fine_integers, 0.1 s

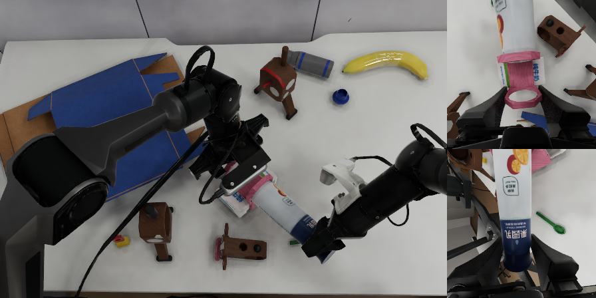R 134 -141 108, -34 60 -72, 44 -58 -69, 49. L 280 -2 94, -15 -12 -98, -63 77 0, 60. Camera -11 -21 851, 40 5 -92, 1 -100 -5
13400,-14118,10777,-22793,-7220,2056,4900,27981,-170,9354,9922,-27846,941,6011

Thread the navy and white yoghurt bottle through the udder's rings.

14861,-13832,9908,-22842,-7216,1171,698,27972,-153,9345,9935,-27841,938,1932
